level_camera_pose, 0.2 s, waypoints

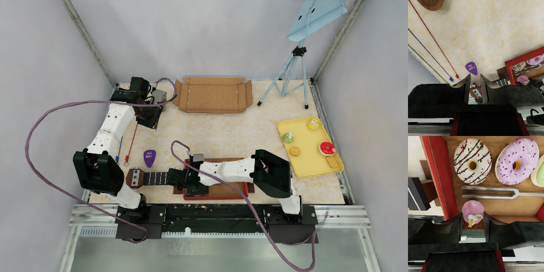R -68 916 261, -1 94 33, 100 1 2, 45. L -250 772 494, 16 93 33, 91 0 -42, 24. Camera 960, -4 87 50, 100 4 0
R483729315499594533600501502045 L437693373516593533591500458024

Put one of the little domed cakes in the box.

R483732315499594535600500502041 L437693373516593533590500457024
